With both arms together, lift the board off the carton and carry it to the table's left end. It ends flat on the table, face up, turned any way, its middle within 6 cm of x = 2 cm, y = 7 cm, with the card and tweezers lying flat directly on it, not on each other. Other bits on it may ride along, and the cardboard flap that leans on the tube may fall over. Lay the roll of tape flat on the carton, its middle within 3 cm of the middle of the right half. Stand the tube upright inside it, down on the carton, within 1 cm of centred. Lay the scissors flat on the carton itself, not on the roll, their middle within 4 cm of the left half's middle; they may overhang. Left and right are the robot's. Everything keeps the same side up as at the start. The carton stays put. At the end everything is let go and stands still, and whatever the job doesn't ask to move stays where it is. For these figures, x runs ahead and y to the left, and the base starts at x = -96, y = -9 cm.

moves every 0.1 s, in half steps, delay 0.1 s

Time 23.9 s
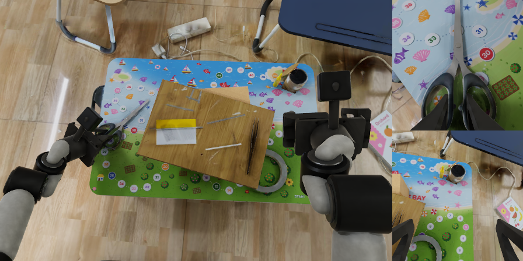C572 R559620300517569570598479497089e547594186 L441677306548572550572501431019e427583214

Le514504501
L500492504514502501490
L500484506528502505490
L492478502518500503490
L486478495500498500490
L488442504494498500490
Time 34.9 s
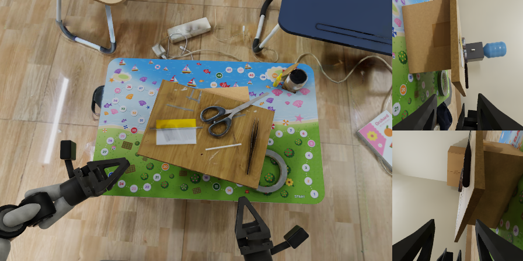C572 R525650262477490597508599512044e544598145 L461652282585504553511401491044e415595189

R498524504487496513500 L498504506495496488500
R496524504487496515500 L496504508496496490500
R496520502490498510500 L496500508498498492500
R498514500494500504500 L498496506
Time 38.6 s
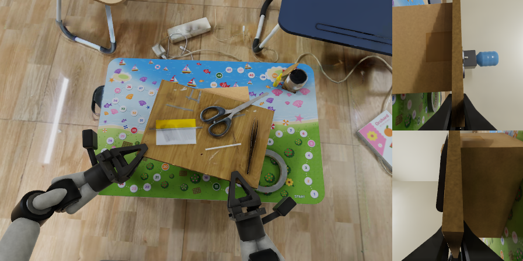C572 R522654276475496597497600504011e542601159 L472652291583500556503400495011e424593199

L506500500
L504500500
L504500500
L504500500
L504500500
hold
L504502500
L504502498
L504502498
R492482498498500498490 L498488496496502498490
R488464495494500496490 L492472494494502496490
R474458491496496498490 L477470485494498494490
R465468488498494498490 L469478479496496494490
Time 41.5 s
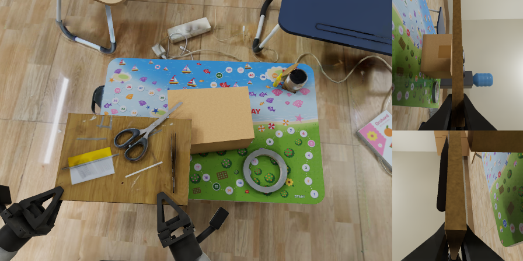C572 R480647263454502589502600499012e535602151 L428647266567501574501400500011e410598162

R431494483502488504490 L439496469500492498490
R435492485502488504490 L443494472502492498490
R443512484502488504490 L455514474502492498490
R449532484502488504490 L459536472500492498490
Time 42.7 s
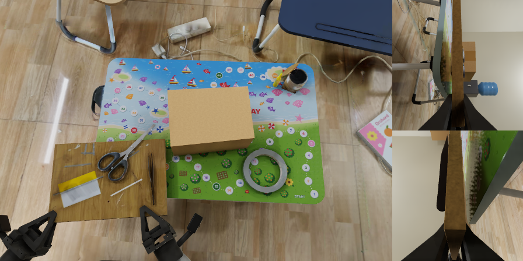C572 R468672258446503584502600497011e524604163 L416672255560502580501400501011e408596174

R494520508 L501518518
R492514508 L503514518
R492508504504498504519 L501508514
R494504498502498502519 L500504506
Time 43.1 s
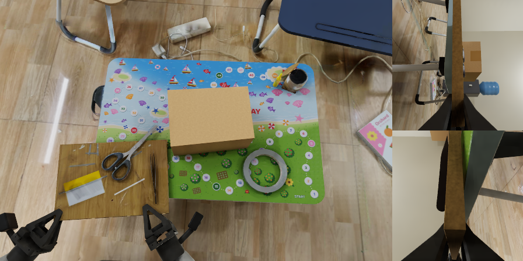C572 R468677259446502584502600499012e522606168 L416677256560501580501400501011e409595186

R494498498502498502516 L500500504
L490498502
R504500500 L484498505
R506500500 L484498505
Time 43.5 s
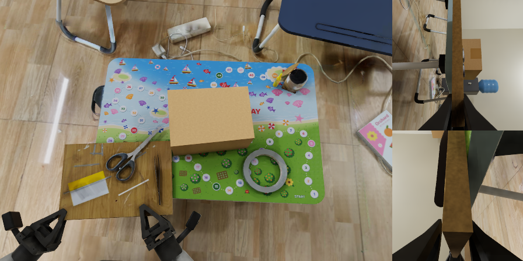C572 R467677259445501583502600499029e522607168 L418677256562500579500400500011e410597186

R504500502 L488498504
R504502500 L491500522
L492500544502496502490
R504504500 L495500562
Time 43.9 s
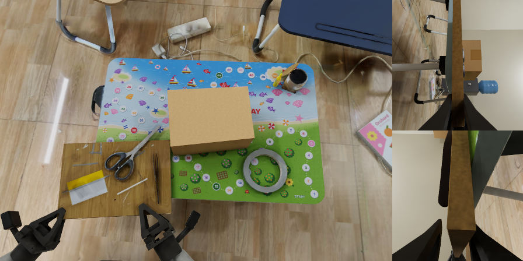C572 R466676260445500583500600501029e522608168 L417677258561500579500400500011e410597188

R504512494 L499502568502496500490
R500508494 L497504566500494500490
L497504566
L497504564
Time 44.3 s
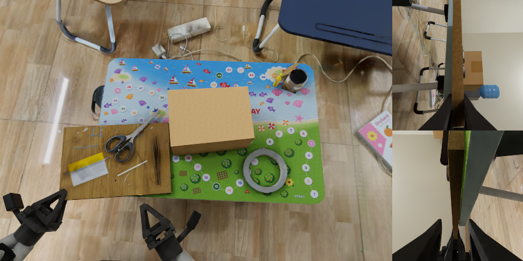C572 R467677259445500583501600500029e524612164 L417677270559501580501400500011e410599194

L496504560502494500490
R500502496 L496506542502494500490
R498500496 L497506534
R498492500 L497504532
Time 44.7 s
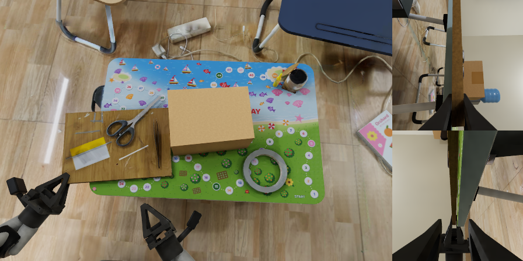C572 R467678259445500583501600500029e526617161 L417677279558500581501400500011e411602198

R498490502 L495502532500496500490
L495502528
L497502520
L499504518
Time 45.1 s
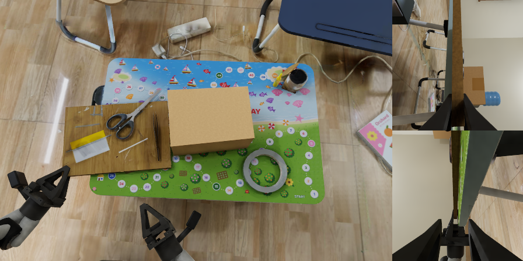C572 R467677259445500583501600500029e527619159 L417677284557500582501400500011e411603201

L499502520
L499504520
L499504518500496500490
L498504512500496500540
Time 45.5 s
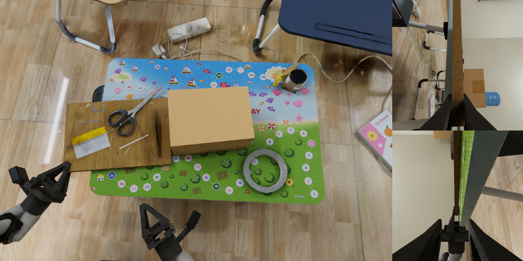C572 R467677259445500583500600500029e528621157 L417677287557500582500400500011e411604203

L498502508500498500540
R500496502 L496502504500498502540
L498508498498500502532
L500512494498500502518
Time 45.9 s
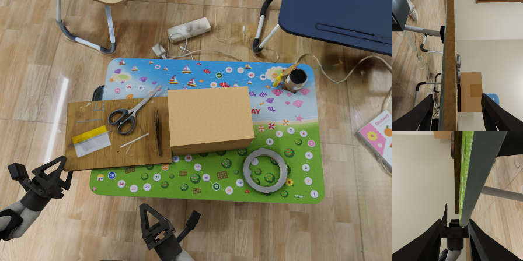C572 R467677259445500583500600500029e528622157 L416676289556499583500400498056e412604204

L500512494498500500508
L500510496
L502508496
L502506498
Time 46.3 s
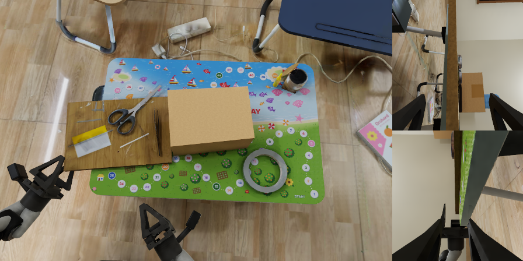C572 R467677259445500583500600500029e528622157 L416676289556499583501400499068e412604204

L500504498
hold
hold
hold
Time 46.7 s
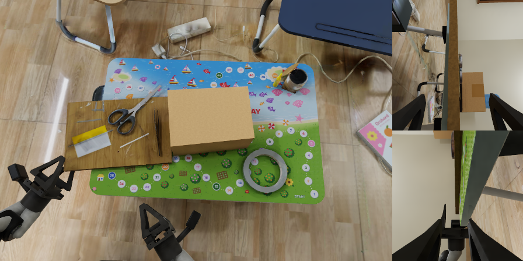C572 R467677259445500583500600500029e528622157 L416677289556500583501400499068e412604204

hold
hold
R508478490 L500502488504502502500
R517452481500498498500 L497502476508502504500
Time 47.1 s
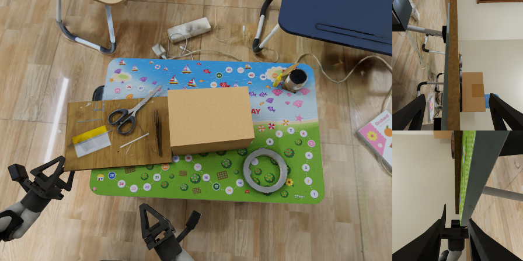C572 R467676259445500583500600500029e529621156 L416676288556499583500400498068e412605203

R531450483501490486511 L495504466510502506500
R541462486501484474511 L494502460510504506500e495542422
R546472492503480468509 L490498444504502504500e495556384
R546476500505478468500 L487508424494500500500
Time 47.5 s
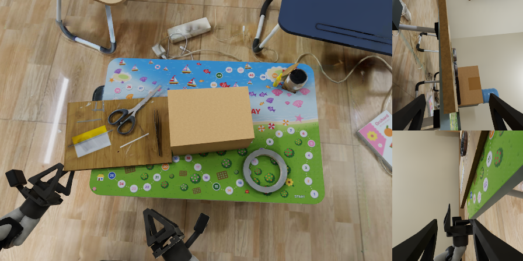C572 R472667255439506579510599500039e538618151 L416675284557493582502401490068e412609194

R534490505505488478500 L491520436492498500500
R534488507507486476500 L484502461496504512475
R538486502505482470500 L481466485503512522475
R548482504507478464500 L470444499507516530479
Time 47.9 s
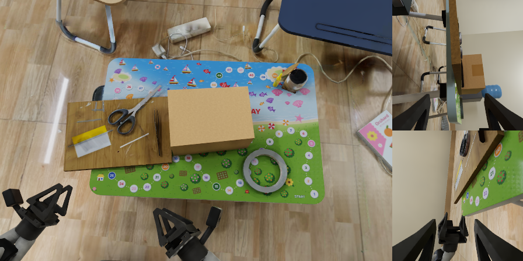C572 R479663255433515572526596504041e549614153 L415676272560498580506400493050e412615177

R555480512509480464500 L472454495505516532495
R550484510509480464500 L484464493503518530500
R548488508507480464500e547470520 L488470494503520530500
R548490510506480462500e541470522 L488472502503520532500
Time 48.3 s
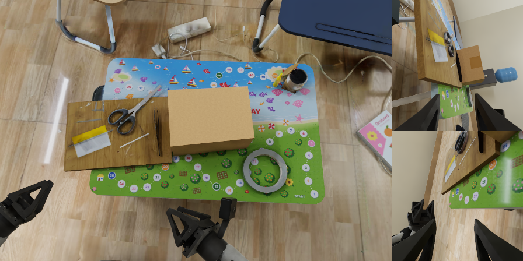C572 R488660256428529563547588513041e561608157 L411665272568507573524404486037e406613171

R547490512509480464500 L488472508505518534500
R547492512509480464500 L493476514507518534500
R551496514508482462500 L495480516509520532500
R549496516508482462500 L497482520509520532500
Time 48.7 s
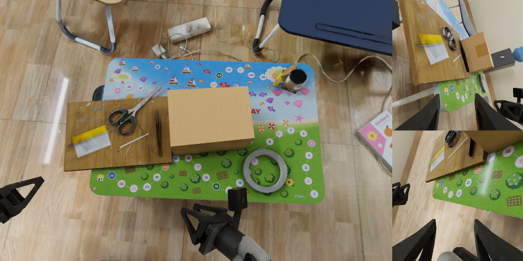C572 R497658257429544555563574524041e568601162 L409660273574520564542412479037e400609171

R549496518507482464500 L507478526511522532500
R549498520507482464500 L509480530513522531500
R549498522509482464500 L507484528513520531500
R547502522508482462500 L509488530513520531500
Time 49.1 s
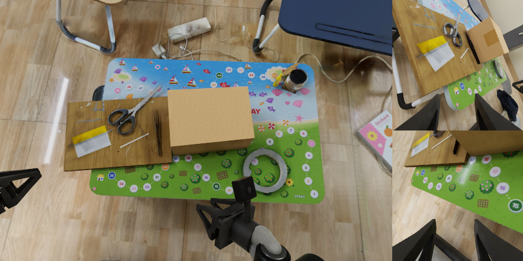C572 R506658260435559548576555535041e574595168 L409657278576532556556425466037e395605174

R547506520506482462500 L511490532513520533500
R547508520505484464500 L511490536511520534500
R549508524507484464500 L510492538511520534500
R551512524507484464500 L508494540513518533500
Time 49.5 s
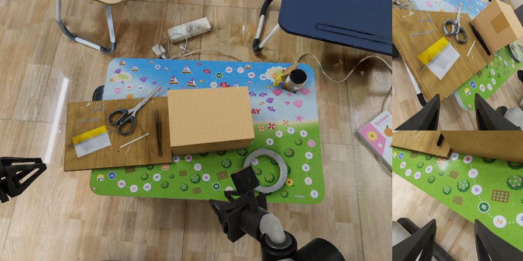C572 R514658263445572543581534547041e576590173 L411656283575545548565441453037e392601179

R551514522505484464500 L508496542513518533500
R551514524505484464500 L508500542511518534500
R549512526505484464500 L508500544511516534500
R539510524503486470500 L504502546511514534500
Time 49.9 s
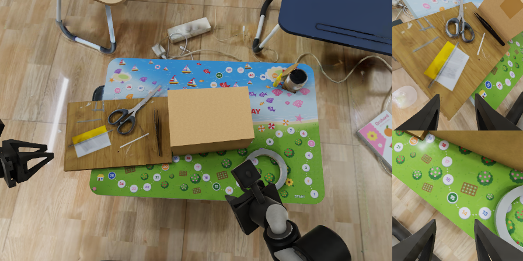C572 R524661266460583540581511557041e577586178 L414656290569558542570461440037e391597187

R529506521503490478500 L506506544509516534500
R515502515504494490500 L506508546507516534500
R506502508 L508504548509514532500
R504504506 L505498534507508520500
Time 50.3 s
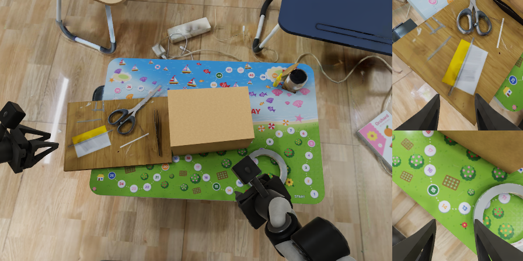C572 R528662268468586539578501562041e577584181 L414659298558572538570480431037e392593195

R504504506 L505500528505508516500
R504502506 L501508524503508518500
R500500504 L507506524503508516500
L507500524505506514500
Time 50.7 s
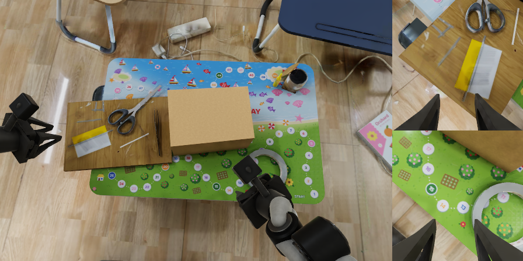C572 R529662269469587539578500562041e577584181 L414660303550579536567490427037e394591200

L503500518504504510500
L505502514504504510500
L505508514502506512500
L505506518502506512500
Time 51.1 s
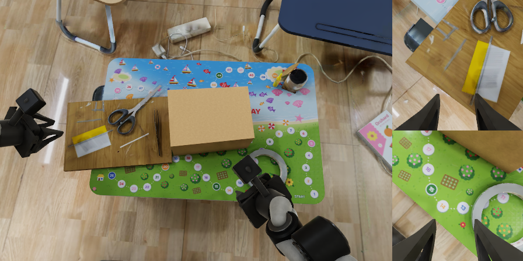C572 R529662269469587539578500562041e577584182 L414661305545582535566496425037e396590203

L505500516502504508500
L504498510502504504500
L504500504
L504502502
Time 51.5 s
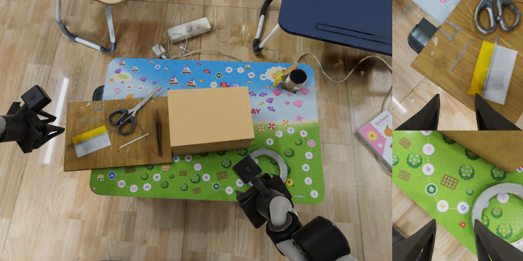C572 R529662269469587539578500562041e577584182 L414661308542584535564500424037e397589206

L504502502
L504502502
hold
hold
